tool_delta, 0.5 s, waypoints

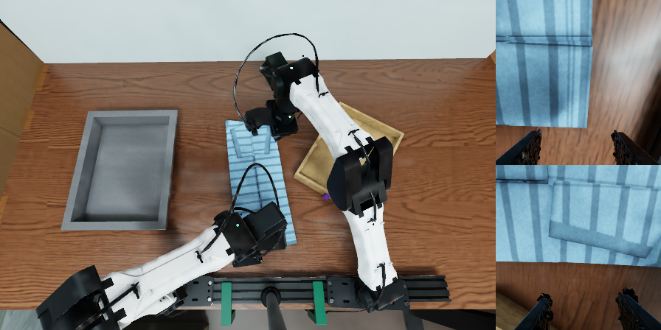R 62 706 363, -13 99 -3, -19 0 98, 36. L -19 732 49, 8 100 0, 14 -1 -99, 41. Camera 799, -3 94 35, 100 3 0

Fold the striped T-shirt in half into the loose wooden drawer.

R513499526505504478499 L500500500499500499501
